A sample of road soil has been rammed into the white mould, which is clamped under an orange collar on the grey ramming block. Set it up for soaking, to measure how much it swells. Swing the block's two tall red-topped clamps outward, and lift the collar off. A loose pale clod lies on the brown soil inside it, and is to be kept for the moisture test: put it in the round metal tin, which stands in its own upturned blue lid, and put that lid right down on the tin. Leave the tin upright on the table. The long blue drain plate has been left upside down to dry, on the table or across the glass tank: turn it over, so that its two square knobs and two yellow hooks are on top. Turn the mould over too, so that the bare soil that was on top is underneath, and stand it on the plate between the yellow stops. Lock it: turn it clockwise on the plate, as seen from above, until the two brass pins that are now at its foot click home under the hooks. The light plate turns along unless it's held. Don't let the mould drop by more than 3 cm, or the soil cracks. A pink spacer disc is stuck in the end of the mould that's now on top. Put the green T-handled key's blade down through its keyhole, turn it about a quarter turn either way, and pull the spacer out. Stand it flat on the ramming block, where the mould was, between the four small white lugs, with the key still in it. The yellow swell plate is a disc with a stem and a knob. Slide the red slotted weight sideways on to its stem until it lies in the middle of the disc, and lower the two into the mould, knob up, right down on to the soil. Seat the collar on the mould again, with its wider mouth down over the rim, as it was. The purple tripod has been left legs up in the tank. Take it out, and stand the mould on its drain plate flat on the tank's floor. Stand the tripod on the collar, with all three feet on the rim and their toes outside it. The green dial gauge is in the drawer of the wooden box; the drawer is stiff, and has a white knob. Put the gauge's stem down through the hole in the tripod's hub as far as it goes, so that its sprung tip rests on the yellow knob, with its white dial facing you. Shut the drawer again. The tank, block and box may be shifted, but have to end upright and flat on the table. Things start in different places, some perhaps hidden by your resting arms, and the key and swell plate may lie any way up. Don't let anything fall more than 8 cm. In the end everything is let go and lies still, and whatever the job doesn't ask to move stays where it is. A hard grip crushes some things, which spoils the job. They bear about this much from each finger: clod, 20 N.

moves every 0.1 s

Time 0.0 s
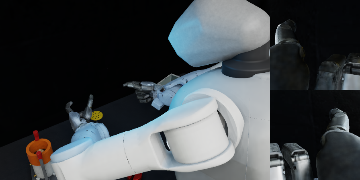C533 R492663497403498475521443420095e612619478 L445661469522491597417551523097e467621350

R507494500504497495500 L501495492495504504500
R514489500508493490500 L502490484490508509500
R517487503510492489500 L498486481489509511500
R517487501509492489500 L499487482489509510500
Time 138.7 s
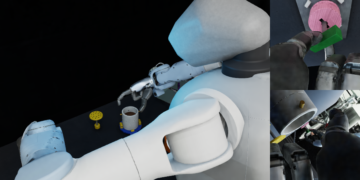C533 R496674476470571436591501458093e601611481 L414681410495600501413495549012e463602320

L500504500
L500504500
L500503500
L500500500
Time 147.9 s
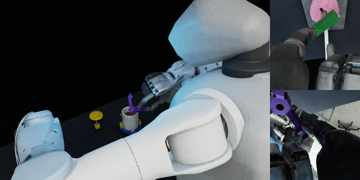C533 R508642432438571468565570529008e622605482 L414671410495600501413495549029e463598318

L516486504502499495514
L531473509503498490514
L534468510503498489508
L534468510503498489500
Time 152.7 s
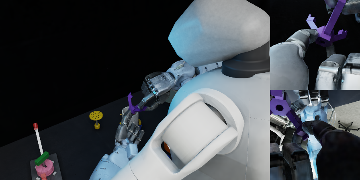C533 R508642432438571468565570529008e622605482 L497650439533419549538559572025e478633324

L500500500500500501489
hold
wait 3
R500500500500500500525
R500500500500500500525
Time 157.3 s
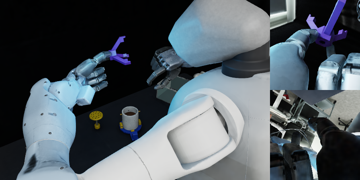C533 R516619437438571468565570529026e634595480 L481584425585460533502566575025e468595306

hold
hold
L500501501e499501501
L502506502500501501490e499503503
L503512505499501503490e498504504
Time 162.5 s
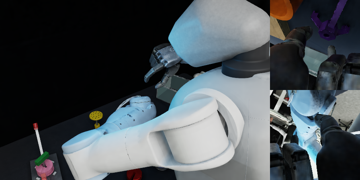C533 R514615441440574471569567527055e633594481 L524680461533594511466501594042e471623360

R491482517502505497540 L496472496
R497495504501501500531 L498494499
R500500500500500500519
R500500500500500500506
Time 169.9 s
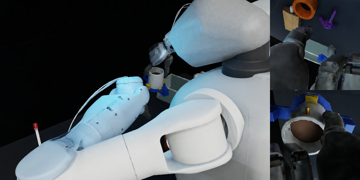C533 R527651518504592540599502485074e620574482 L508646431524597510456501590043e461603327

R568497538498495499490e540491489
R565501527498495500490e536495488
R559504518498496500490e532498488
R548504511497496500490e525501490
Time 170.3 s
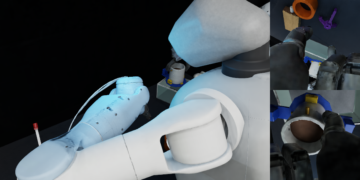C533 R557651530502593537600500493074e636571477 L508646431524597510456501590043e461603327

R535504505497497500490e518502493
R520503502e511502496
R507501501e504501498
hold
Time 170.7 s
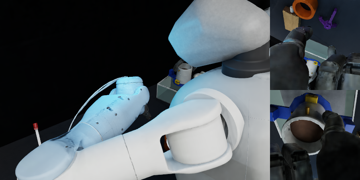C533 R564652531502594535600500495074e641572475 L508646431524597510456501590043e461603327

hold
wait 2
R500505500e499503501
R498518501500499500490e495509505
R496533502e491517508
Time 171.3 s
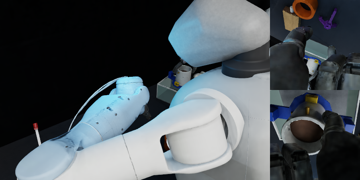C533 R563657532501593535600500496074e639575477 L508646431524597510456501590043e461603327

R497543500e490523509
R499545498500500499490e491525508
R501540497e494523506
R502526498e496515503
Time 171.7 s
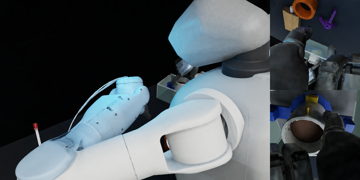C533 R563674531502593536600499496074e636583479 L508646431524597510456501590043e461603327

R502511499e498506501
hold
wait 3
R500501500
R501502500
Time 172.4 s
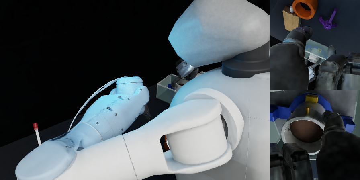C533 R563676531502593536600499496074e636584480 L508646431524597510456501590043e461603327

R501503500
R502504500500499500490e492492502
R501504500e490490503
R500502501
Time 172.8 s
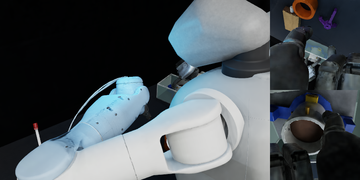C533 R564677531502593536600500497074e634582480 L508646431524597510456501590043e461603327

R500503500
R500504500
R500504500e491494502
R500503500e490493502
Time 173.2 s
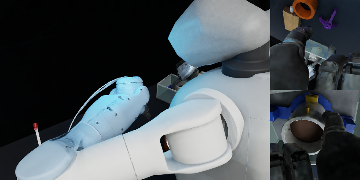C533 R564679531501593536600500497074e632581481 L508646431524597510456501590043e461603327

R500500500
R500500500
hold
hold
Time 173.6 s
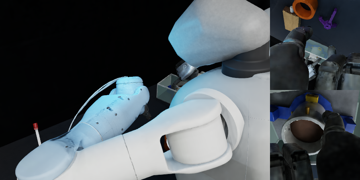C533 R564679531501593536600500497074e631581481 L508646431524597510456501590043e461603327

R500500500500500500525
R500500500500500500525
R500500500500500500516
hold
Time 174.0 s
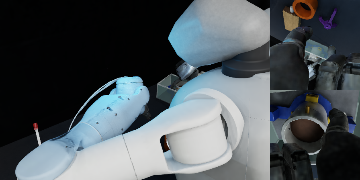C533 R564679531501593536600500497092e631580481 L508646431524597510456501590043e461603327

hold
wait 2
R500480500
R500460500
R500473501
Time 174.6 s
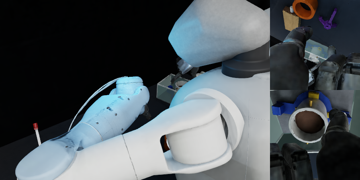C533 R564670531501593536600500497092e635578479 L508646431524597510456501590043e461603327

R501493500
R501501499
Re497496501
hold
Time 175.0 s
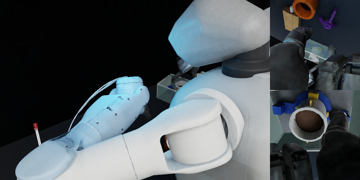C533 R564669531501593536600500497092e635577479 L508646431524597510456501590043e461603328

L498501503e500501502
L493504509501500502500e499502506
L486508518501501503500e499503512
L479511525501501504500e498504518
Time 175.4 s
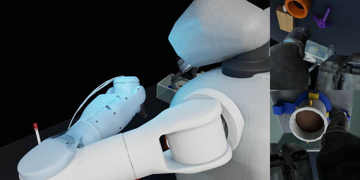C533 R564669531501593536600500497092e635576479 L503649437520597511456499590043e461604331

L474515531501502507500e498505523
L470518535500503508500e499505529
L467520537499503509500e500504532
L465522537498503511500e501503535
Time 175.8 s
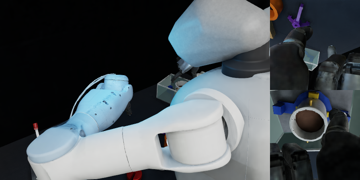C533 R564669531501593536600500497092e635576479 L491656449510599511460494591043e460605341

L464523535496503512500e503502536
L463523533495504513500e505501537
L464521530494504513500e507500536
L465519526493503513500e508499535
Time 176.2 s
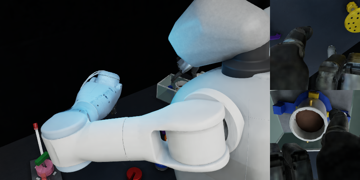C533 R564669531501593536600500497092e635576479 L472667464489599502466495594043e463605358

L466515522493503513500e509498533
L468511518493503512500e509497529
L473508514493502510500e509496525
L478505511494501509500e508497521
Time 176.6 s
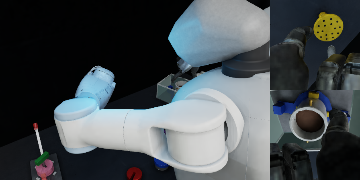C533 R564669531501593536600500497092e635576479 L459672471472596492470499595043e466604369

L484502508496501507500e506498515
L491501504498501504500e504498508
L496501501e501499503
hold
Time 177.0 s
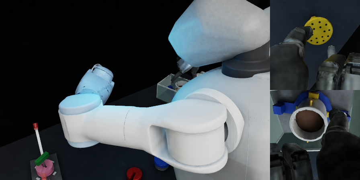C533 R564669531501593536600500497092e635576479 L455672472467594490470500596043e467604373

hold
hold
hold
L500500500500500500533
L500500500500500500533
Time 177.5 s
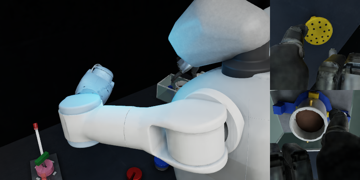C533 R564669531501593536600500497092e635576479 L455672472467594490471500596066e467604373

L500500500500500500517
hold
hold
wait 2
L500506500
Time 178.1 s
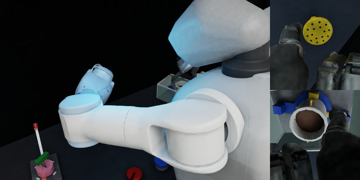C533 R564669531501593536600500497093e635576479 L455672472467594490471500596075e468604373

L500512500
L501515500500499500500
L501514501
L500514500
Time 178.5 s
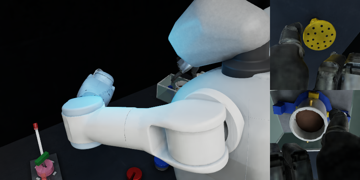C533 R564669531501593536600500497093e635576479 L455678473467594489470500595075e469606374

L500513500500499500500
L500508500500499500466
L501502500500500500466
L500500500500500500488
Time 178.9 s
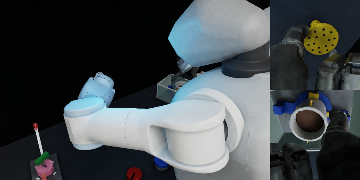C533 R564669531501593536600500497093e635576479 L455681473467594489469500595057e470608375

L500500500500500500490
L500500500500500500490
L500500500500500500490
L502482498500499499490
L505465495501499498490
L514463488504498495490
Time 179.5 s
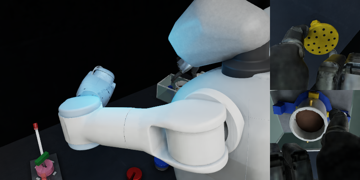C533 R564669531501593536600500497093e635576479 L458672471470595490468500595057e467605371

L523469481505497492490e485491470
L525471478506497491490e487494468
L524470478506497491490
L524472477505497490490
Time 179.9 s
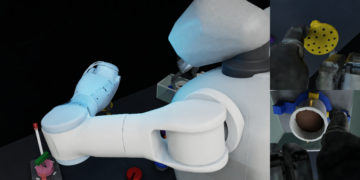C533 R564669531501593536600500497093e635576479 L468660463482598497465496593057e462603359

L525472478506497490490
L514484487504499495490
L502497496
hold
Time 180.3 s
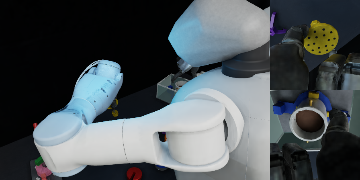C533 R564669531501593536600500497093e635576479 L474653458490600502463494593057e461603351

hold
hold
L503503500500500498490e500502500
L512509498501501492490e501507497
L524517496503502484490e502513492
